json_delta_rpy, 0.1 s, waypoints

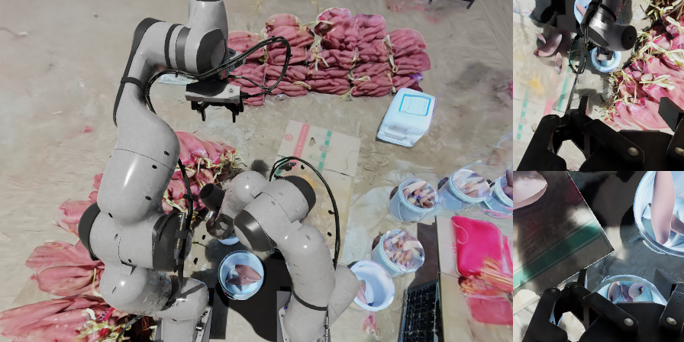R 354 28 327, -5 -40 -92, -66 70 -27, 89. L 473 99 918, -8 0 -100, 0 100 0, 89. Camera -106 -26 1547, 54 0 -84, 4 -100 2

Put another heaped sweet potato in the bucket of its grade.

{"right": {"position": {"x": -21.9, "y": -67.7, "z": 17.6}, "rotation": {"roll": -10.2, "pitch": 7.2, "yaw": 24.2}}, "left": {"position": {"x": -0.5, "y": 0.1, "z": 0.0}, "rotation": {"roll": 0.0, "pitch": -0.5, "yaw": 0.2}}}
